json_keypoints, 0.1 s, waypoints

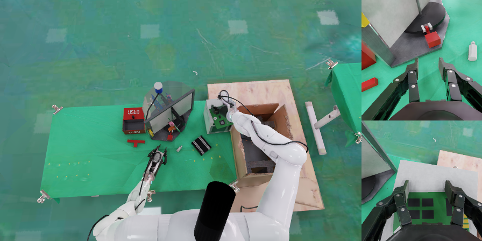R 658 -169 220, 63 16 -76, 25 -97 0, 65. L 453 172 47, 82 -28 -50, -42 -89 -19, 37. Camera 53 59 1468, 38 0 -93, -2 -100 -1
{"right": {"points": [583.2, -187.9, 311.4, 647.7, -127.5, 219.7, 669.1, -209.7, 220.0]}, "left": {"points": [354.5, 205.2, 106.7, 441.2, 146.3, 41.7, 464.9, 196.9, 52.5]}}

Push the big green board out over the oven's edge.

{"right": {"points": [581.9, -189.8, 309.1, 646.1, -130.1, 216.9, 667.2, -211.8, 217.4]}, "left": {"points": [356.1, 194.1, 110.4, 430.3, 122.0, 42.9, 461.8, 170.0, 51.3]}}
